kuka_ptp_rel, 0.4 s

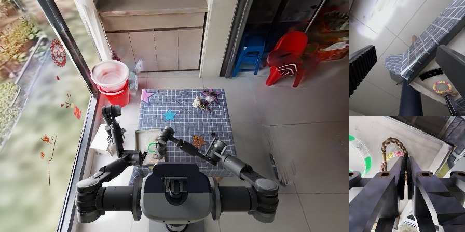R joints -44 113 33 -64 29 96 126, 366 134 43, 7 16 -99, -87 -47 -14, 3. L joints -129 -106 88 -103 22 145 -32, 446 413 159, -9 -1 -100, 66 -75 -5, 74. Camera -157 -2 1401, 55 1 -84, 0 -100 -1

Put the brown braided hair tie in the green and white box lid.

R: PTP_REL {A1 1.41, A2 -0.29, A3 -1.86, A4 1.11, A5 2.48, A6 -1.20, A7 0.78}
R: GRIP(16.7)
L: GRIP(73.4)
